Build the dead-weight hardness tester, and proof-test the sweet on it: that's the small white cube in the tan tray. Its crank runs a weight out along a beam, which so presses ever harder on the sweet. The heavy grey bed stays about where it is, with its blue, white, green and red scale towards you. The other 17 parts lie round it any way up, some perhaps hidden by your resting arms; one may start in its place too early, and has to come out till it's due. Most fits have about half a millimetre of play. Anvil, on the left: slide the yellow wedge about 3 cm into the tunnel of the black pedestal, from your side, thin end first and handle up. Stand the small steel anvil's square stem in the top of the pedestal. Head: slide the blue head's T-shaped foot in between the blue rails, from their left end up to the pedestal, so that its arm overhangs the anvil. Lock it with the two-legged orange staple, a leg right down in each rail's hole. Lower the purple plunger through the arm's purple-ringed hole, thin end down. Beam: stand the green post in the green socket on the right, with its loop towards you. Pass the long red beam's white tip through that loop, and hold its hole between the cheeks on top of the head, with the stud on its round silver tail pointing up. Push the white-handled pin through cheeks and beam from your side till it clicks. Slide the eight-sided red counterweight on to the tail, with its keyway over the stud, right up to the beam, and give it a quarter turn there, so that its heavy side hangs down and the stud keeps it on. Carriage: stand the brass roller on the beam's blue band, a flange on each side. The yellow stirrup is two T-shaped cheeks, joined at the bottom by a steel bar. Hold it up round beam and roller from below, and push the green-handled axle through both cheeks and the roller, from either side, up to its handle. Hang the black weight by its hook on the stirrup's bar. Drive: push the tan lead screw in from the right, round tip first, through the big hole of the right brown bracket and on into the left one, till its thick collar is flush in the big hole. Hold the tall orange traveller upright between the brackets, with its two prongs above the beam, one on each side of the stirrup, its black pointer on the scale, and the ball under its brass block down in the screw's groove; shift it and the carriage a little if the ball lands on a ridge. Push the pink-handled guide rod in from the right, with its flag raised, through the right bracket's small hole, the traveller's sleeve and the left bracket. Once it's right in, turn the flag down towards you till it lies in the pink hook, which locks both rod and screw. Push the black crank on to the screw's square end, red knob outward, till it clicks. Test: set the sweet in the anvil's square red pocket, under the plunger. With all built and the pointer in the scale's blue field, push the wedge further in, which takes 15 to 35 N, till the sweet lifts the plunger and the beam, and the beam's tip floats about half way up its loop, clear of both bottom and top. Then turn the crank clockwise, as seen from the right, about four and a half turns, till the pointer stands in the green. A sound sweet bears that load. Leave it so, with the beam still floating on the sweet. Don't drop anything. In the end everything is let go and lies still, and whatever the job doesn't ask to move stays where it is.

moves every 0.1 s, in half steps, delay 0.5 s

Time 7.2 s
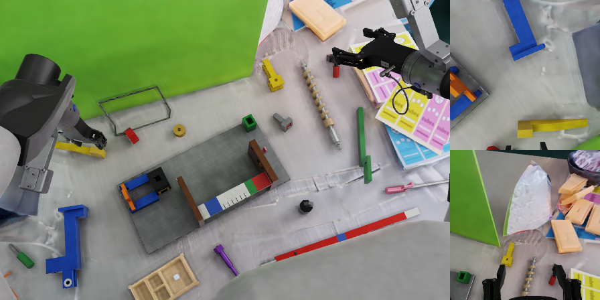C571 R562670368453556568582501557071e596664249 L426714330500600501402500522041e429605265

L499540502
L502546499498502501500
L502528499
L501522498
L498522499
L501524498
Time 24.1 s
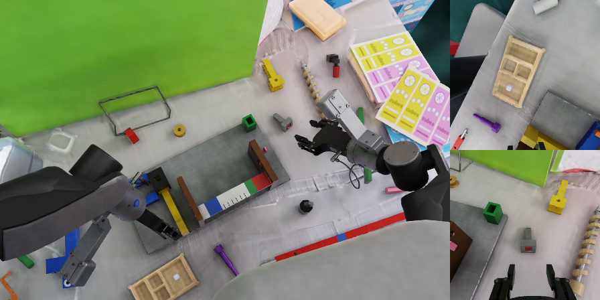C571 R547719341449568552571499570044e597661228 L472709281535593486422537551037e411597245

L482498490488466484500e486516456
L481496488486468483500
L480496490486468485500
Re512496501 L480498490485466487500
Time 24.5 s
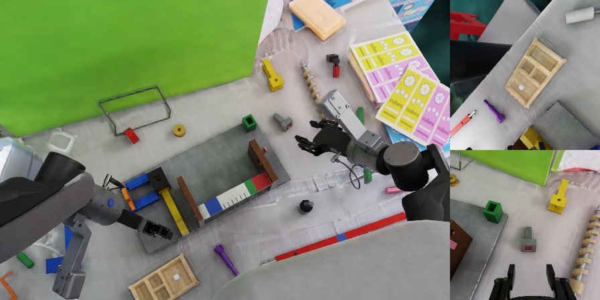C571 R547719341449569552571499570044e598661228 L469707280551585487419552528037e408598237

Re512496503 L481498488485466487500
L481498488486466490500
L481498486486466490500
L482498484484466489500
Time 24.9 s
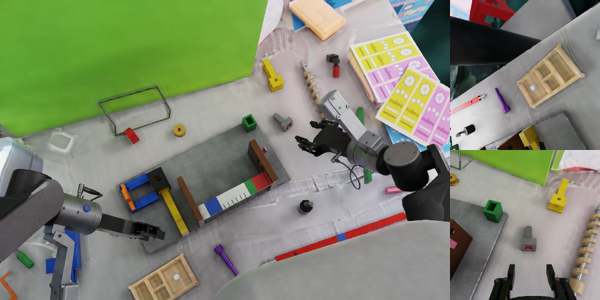C571 R548719341449569552571500570044e598661228 L466706278563577493423563503037e406600230

L482498482484466489500
L482498484484466489500
L482498484484466489500
L482498482484466489500
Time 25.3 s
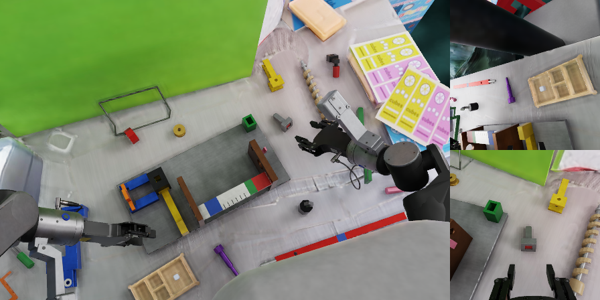C571 R548719341449569552571500570044e600661229 L463704277570571504431569477037e404601222

L484500483484466489500
L484500483484466489500
L484498483484468489500
L484498483484468489500
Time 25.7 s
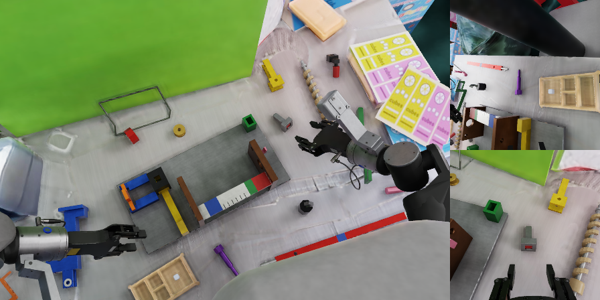C571 R548719341449569552571500570044e600661229 L459703275574566515447571454037e403600215

L484498485484466489500
L484498483482466490500e505498454
L486498483482468490500e506498452
L485496487484468489500
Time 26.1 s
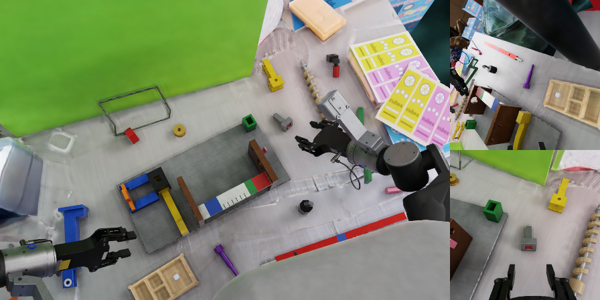C571 R548719341449569552571500570044e600661229 L455701273574561527467569435037e403599207

L486496485482466490500
L486496485482466490500
L488496484482468490500
L486498485482468490500
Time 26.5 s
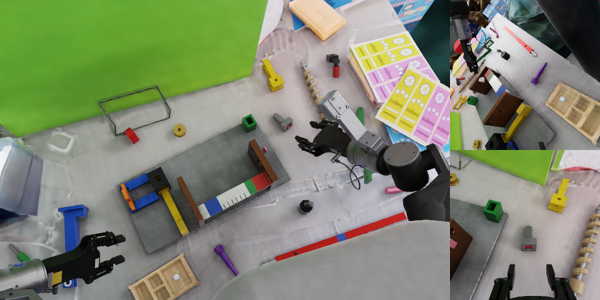C571 R548719341449569552571500570044e600661229 L452700272571559538490562422037e404598199

L486496485482468490500
L486496483482468490500
L488496484482468490500
L488496484480468490500
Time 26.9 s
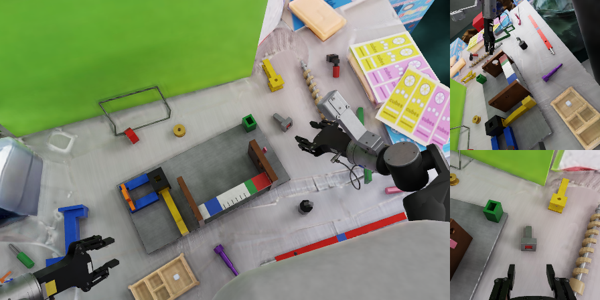C571 R548719341449569552571500570044e600661229 L448699270564560548515551416037e405596190

L488494486480468490500
L487494488482468490500
L487494488484468491500
L487494488483468489500
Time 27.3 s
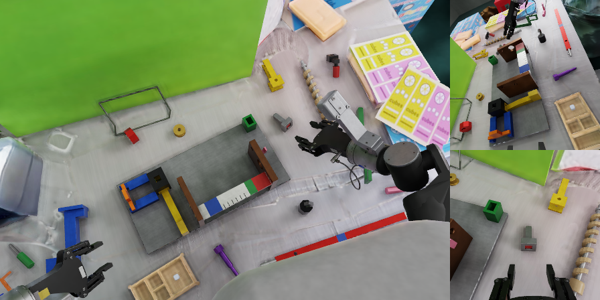C571 R548719341449569552571500570044e600661229 L444697268556562555539539417037e408593183

L487492488483468489500
L487492488483470489500
L489494488481470486500e510480486
L486494490481470486500e507480490
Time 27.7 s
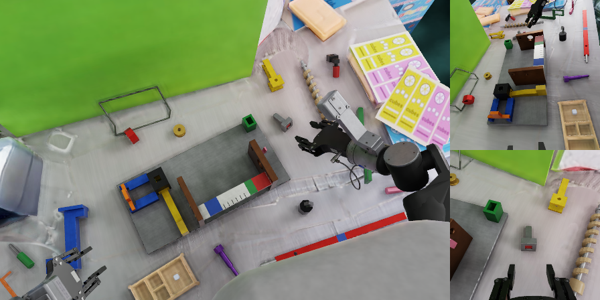C571 R548719341449569552571500570044e600661229 L441696266546566559561524425037e411591176

L488496486481470486500
L487494488483470487500
L487492488483470487500
L486492490483470487500
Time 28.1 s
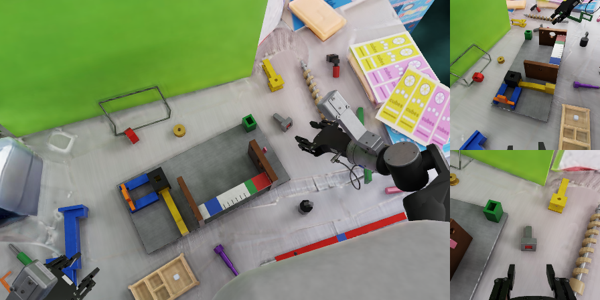C571 R548719341449569552571500570044e600661229 L437695264538570561580508440037e414588171

L485492494483470487500
L492494498490484493500
L494494498491486495500e501486502
L491494495490480493500e501484502
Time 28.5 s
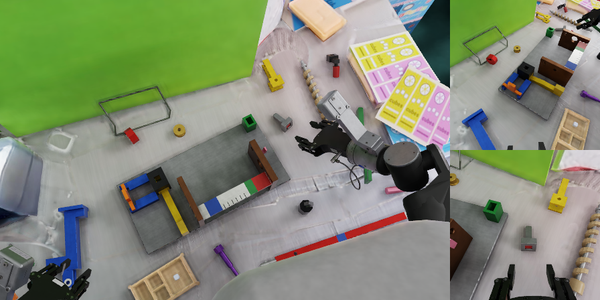C571 R548719341449569552571500570044e600661229 L434694262532574559591492460037e417585168

L493498489488482492500
L493498489488482490500
L492496493488482490500
L489494495490480493500
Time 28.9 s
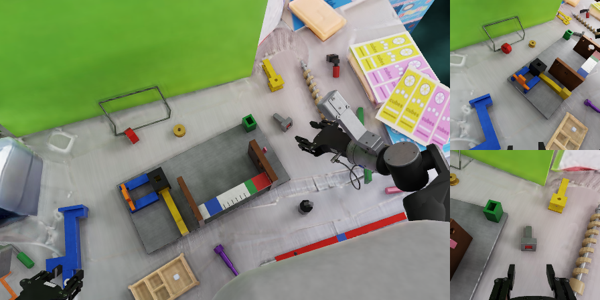C571 R548719341449569552571500570044e600661229 L431692261527577557596483478037e419584166

L494494498495488496500
hold
hold
hold
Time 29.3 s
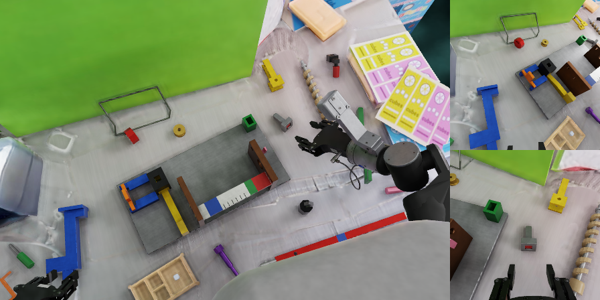C571 R548719341449569552571500570044e600661229 L429692259525581553597475494037e419582165

hold
R486514512
R475526522500502500500
R469524526
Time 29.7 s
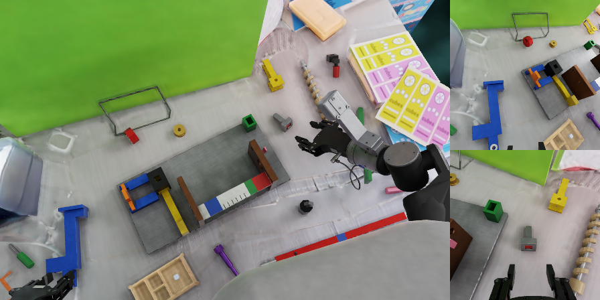C571 R548719341449569552571500570044e599661229 L428691259523582553596473499037e420582164

R475520522
R480516519
R483512514
R486508512
R491506510
R491506510
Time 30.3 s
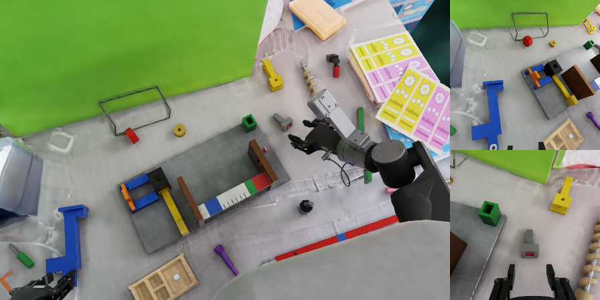C571 R543725344450569552572500570044e596663233 L429691259523582553596473499037e420582164

R491506510e504500514
R488506511e506500514
R493506510
R494502507500500500460
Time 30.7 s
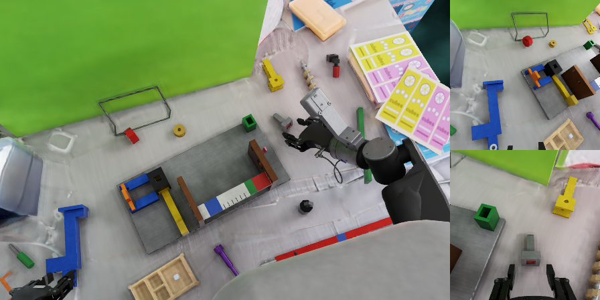C571 R541727346450569552572500570044e595663236 L429691259523582553596473499037e420582164

R496498505500502500460
R497498503502502501471
R497498503502500501474
R498498501500500500474
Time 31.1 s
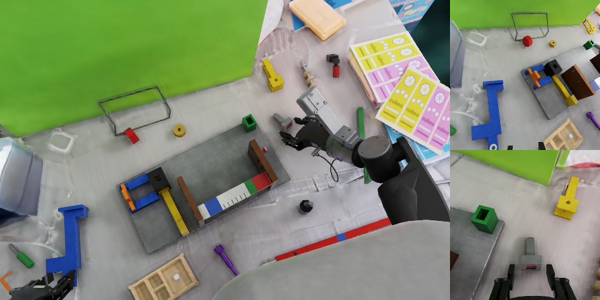C571 R540729348450569552572500570044e595664237 L429691259523582553596473499037e420582164

R498496501500500500474
hold
R498498501
R498498501
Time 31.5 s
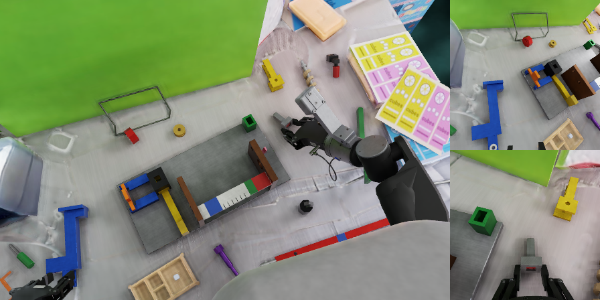C571 R540729348450569553572500569028e594664238 L429691259523582553596473499037e420582164

R498496501
R498496501
R498498501
R498498501
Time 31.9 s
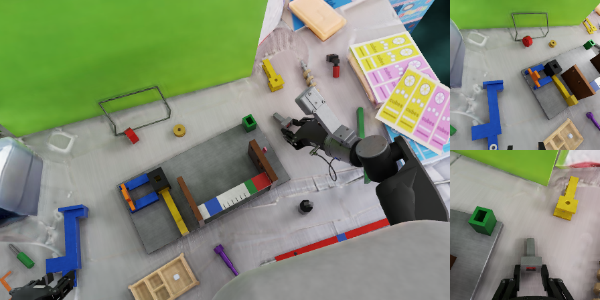C571 R540729348451569552573500569028e595664238 L429691259523582553596473499037e420582164

R498496501
R498496501
R498498501
R498498501
R498496501
R498496501
R498498501
R498498501
R498496501
R498496501
R498498501
R498498501
R498496501
R498496501
R498498501
R498498501
R498496501
R498496501
R498472501
R498448501
R500424506507492496490
R504414507509486492490
R508396509512476487490
R508384509516470482490
R511378512519470478490
R507376512518468480490
R509378513518468480490
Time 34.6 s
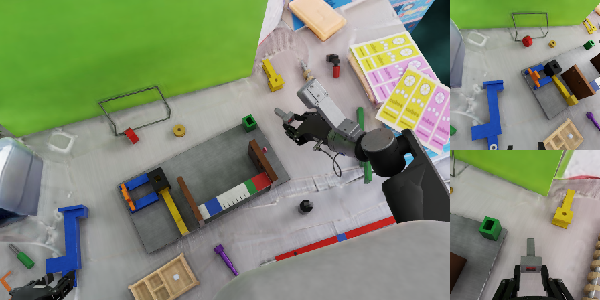C571 R540717348450570551569497572028e599662239 L429691259523582553596473499037e420582164

R510378515521470479490
R507384512521470479490
R503392511518468480490
R494410507518468480490
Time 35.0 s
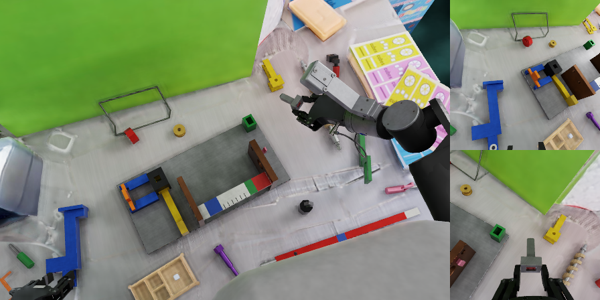C571 R542695348448572546550482585028e612657247 L429691259523582553596473499037e420582164

R486422504521470479490
R478442498519470478490
R473452494518468480490e526438560
R464468489518468480490e521440556
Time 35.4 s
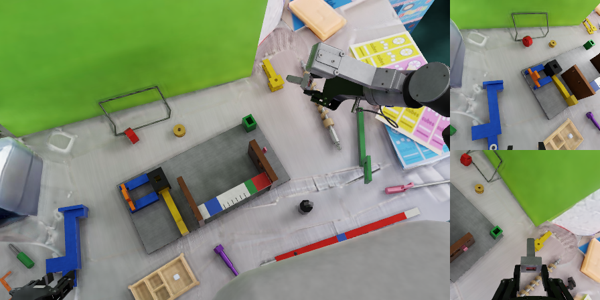C571 R543673349449575542527467591028e623648260 L429691259523582553596473499037e420582164

R462480489519468478490
R456484485516468480490
R455484484516468482490
R451484483518468482490e484466554
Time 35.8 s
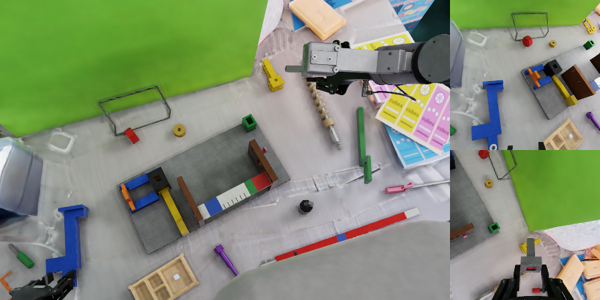C571 R539662347450577540501455589028e628638272 L429691259523582553596473499037e420582164

R447486482516468482490e481464557
R447486482516468480490
R443486481518470482490
R437490475517468484490
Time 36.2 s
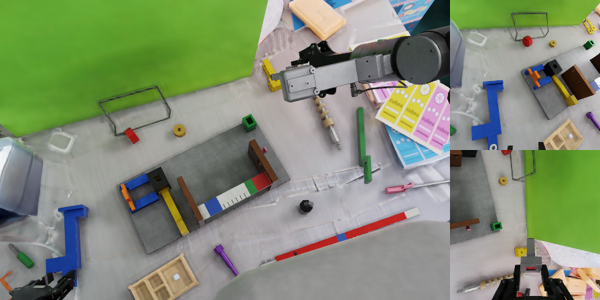C571 R531661344454581537473447581028e629631282 L429691259523582553596473499037e420582164

R435492472516468482490e452474557
R433494472516468482490e447466559
R435490479518468482490
R433494474516468482490
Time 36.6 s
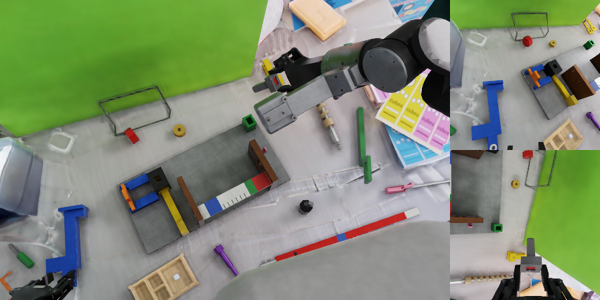C571 R522660339458583536449445567028e623626292 L429691259523582553596473499037e420582164

R431496471516468482490
R433492474518468480490
R434492476518468480490e424430551
R434494476518466480490
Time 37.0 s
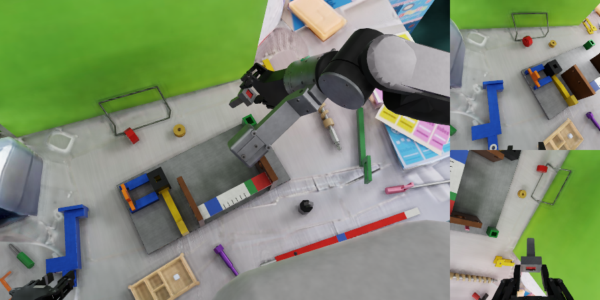C571 R509661333462585536429448547028e612622303 L429691259523582553596473499037e420582164

R436496477518468480490
R437512475516468482490
R438524475516468482490
R445538475516470482490e420462510
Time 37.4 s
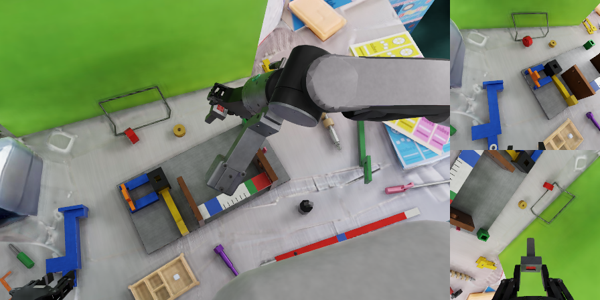C571 R497662327466587536414456524028e598615312 L429691259523582553596473499037e420582164

R451546477513472483490e423458506
R467532490512480487490
R472538490510482488490
R467552486510480486490e439482494
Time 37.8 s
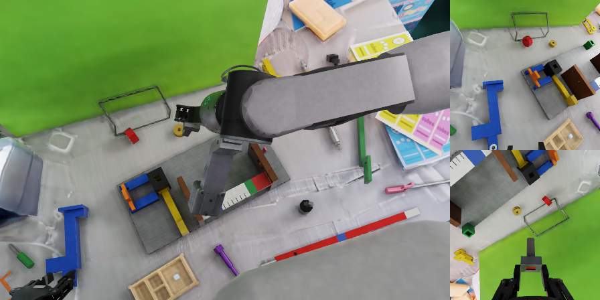C571 R485665322470587538405467499028e583606317 L429691259523582553596473499037e420582164

R466560482510480486490e432478490
R468554488512480487490
R470558489512480487490
R469564485510480488490
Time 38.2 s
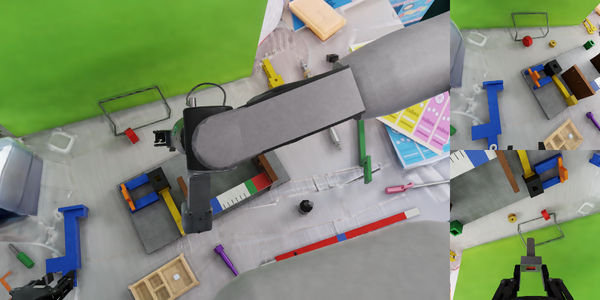C571 R477674319472587540404478481028e570602317 L429691259523582553596473499037e420582164

R479544486505486491490e456500485
R484536489504488493490e462498487
R480532498508488494490
R483534495506490493490
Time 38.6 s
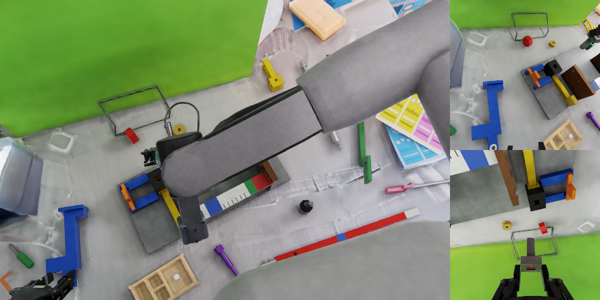C571 R471686316475587543406489467028e558601315 L429691259523582553596473499037e420582164

R486530492504492495490
R488524492504492495490
R492514493503494497490
R495510496
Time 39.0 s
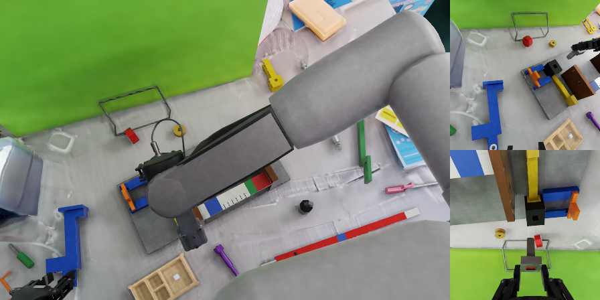C571 R467695314476587544409496458028e551603312 L429691259523582553596473499037e420582164

R496512499
R496514499
R496512499
R496512499e503522497
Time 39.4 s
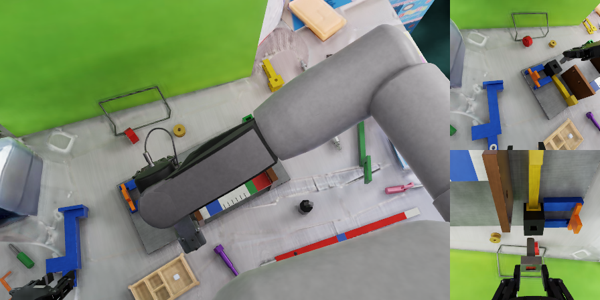C571 R465701313477586545411500454028e546605310 L429691259523582553596473499037e420582164

R496512499e503524497
R499510496
hold
hold
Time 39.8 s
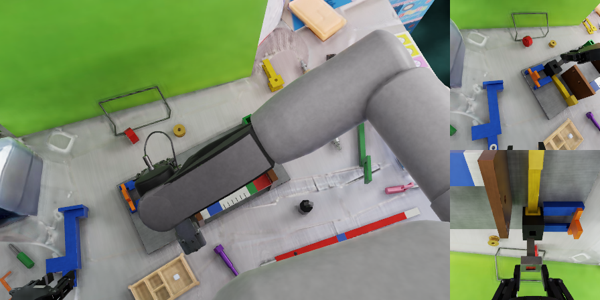C571 R465703313477586545412500453028e546607310 L429691259523582553596473499037e420582164

R498496501
hold
hold
hold
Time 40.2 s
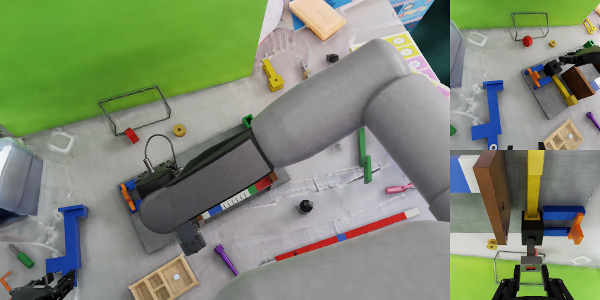C571 R465705312477586545412500453028e546610309 L429691259523582553596473499037e420582164

R495498503502498501490
R493498504
R493500502
hold
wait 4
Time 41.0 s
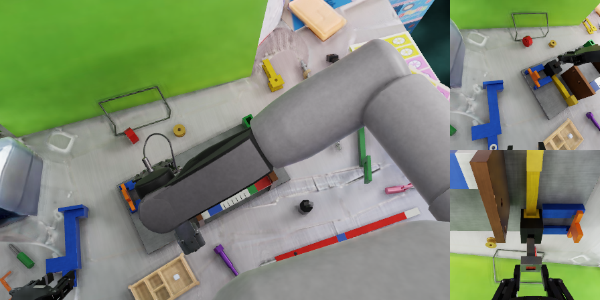C571 R464705313476586545412500453028e546610309 L429691259523582553596473499037e420582164

hold
R501504498
R501508498
R502510501
R502510501
R500506500
Re504512499
Re506510500
hold
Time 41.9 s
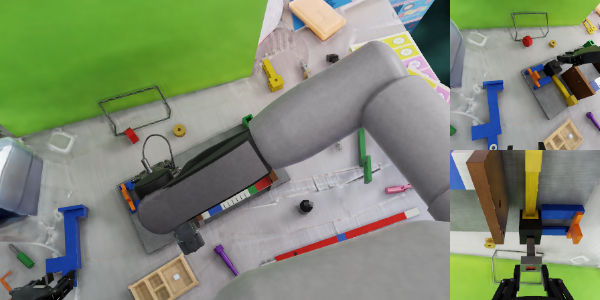C571 R464706313476586545412500452028e545611309 L429691259523582553596473499037e420582164

R502506501
R502512501
R502512501
R500512500
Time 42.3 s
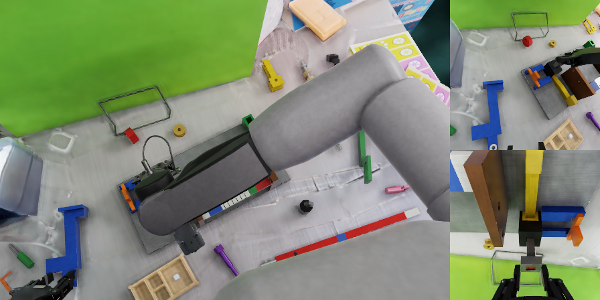C571 R464707313476586545412500452028e546612308 L429691259523582553596473499037e420582164

R500514500
R500514500e507522496
R500514500e507524496
R502514501
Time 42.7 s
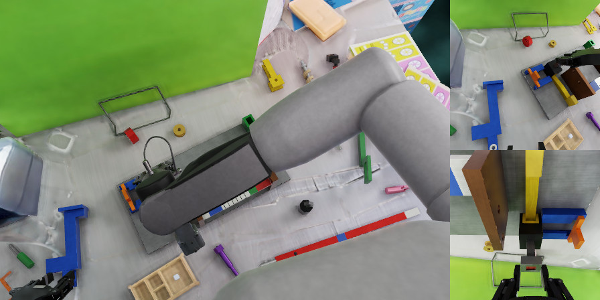C571 R464708313476586545412500452028e546613308 L429691259523582553596473499037e420582164

R502512501
R500514500
R500514500
R500512500
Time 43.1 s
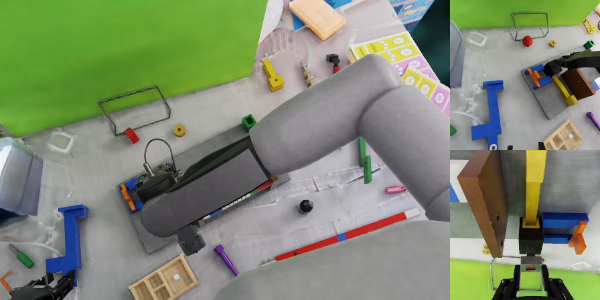C571 R464711313476586545412500452028e546616307 L429691259523582553596473499037e420582164

R500512500e507520496
R500510500e510522495
R502508501
hold
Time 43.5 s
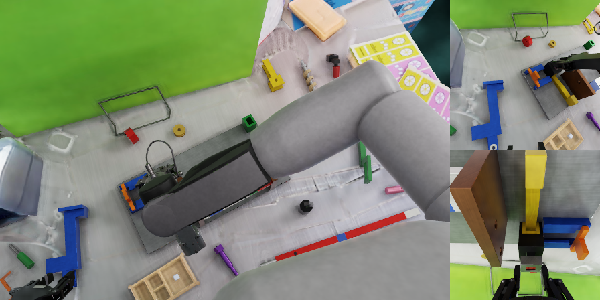C571 R464713313476586545412500452028e547618306 L429691259523582553596473499037e420582164

hold
hold
R500500500
R500498500
